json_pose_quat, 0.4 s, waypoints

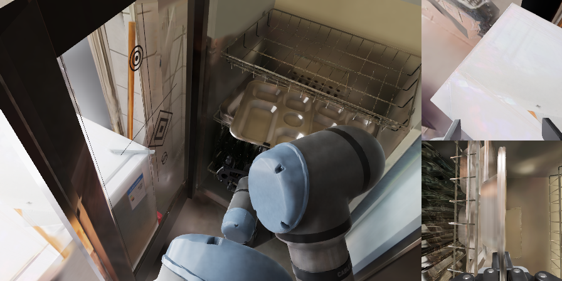R 571 -192 339, 86 -50 -11, 10 -5 99, 8. L 373 537 612, 48 1 -88, 0 -100 -1, 87. Camera 26 119 1019, 64 -16 -75, -15 -98 8
{"right": {"position": [0.571, -0.192, 0.339], "rotation": [0.577, 0.646, 0.374, 0.331], "gripper": 0.008}, "left": {"position": [0.373, 0.537, 0.612], "rotation": [0.006, -0.969, -0.001, -0.249], "gripper": 0.087}}

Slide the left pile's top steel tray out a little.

{"right": {"position": [0.568, -0.190, 0.329], "rotation": [0.581, 0.636, 0.376, 0.342], "gripper": 0.039}}
